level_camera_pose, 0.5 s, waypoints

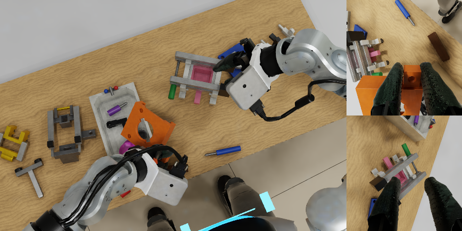R 92 736 275, -63 77 6, -60 -54 59, 28. L -16 791 134, 47 81 35, -42 55 -72, 18. Camera 951, 0 97 26, 100 0 0
R523684319437577506440446559028 L496698284547581535458555428018

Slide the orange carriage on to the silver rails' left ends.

R518680312434575500427436522027 L503694288564568536444573461000
